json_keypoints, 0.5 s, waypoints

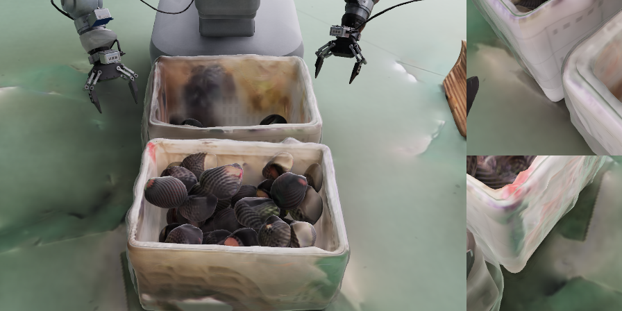R 470 -287 366, 63 31 -71, 58 -80 16, 101. L 374 286 386, 72 -36 -59, -57 -79 -22, 101. Camera 1452 -21 1149, -72 3 -70, 2 100 2
{"right": {"points": [394.1, -324.2, 451.1, 434.5, -238.2, 355.9, 504.7, -335.3, 375.4]}, "left": {"points": [287.3, 328.8, 457.1, 339.0, 237.9, 372.5, 408.6, 333.7, 399.2]}}

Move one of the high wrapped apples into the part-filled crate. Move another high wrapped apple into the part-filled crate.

{"right": {"points": [500.9, -275.6, 476.8, 496.9, -214.6, 357.0, 603.6, -261.2, 391.2]}, "left": {"points": [393.1, 299.7, 465.3, 413.8, 223.2, 356.6, 512.1, 270.7, 409.7]}}
